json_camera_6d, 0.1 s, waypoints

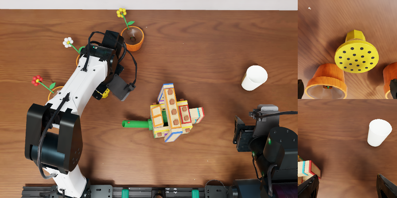R 278 60 699, -1 -57 82, 100 -1 0, 61. L -160 -59 865, -21 16 96, -56 79 -26, 90. Camera 901, 0 -34 -94
{"right": {"position": [0.278, 0.060, 0.699], "rotation": [-0.011, -0.823, -0.568, 1.000, -0.014, 0.001], "gripper": 0.061}, "left": {"position": [-0.160, -0.059, 0.865], "rotation": [0.801, 0.594, 0.074, -0.561, 0.787, -0.256], "gripper": 0.090}}

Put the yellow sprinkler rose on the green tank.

{"right": {"position": [0.278, 0.059, 0.699], "rotation": [-0.019, -0.824, -0.566, 1.000, -0.022, -0.001], "gripper": 0.062}, "left": {"position": [-0.173, -0.041, 0.908], "rotation": [0.800, 0.598, 0.058, -0.561, 0.778, -0.282], "gripper": 0.090}}
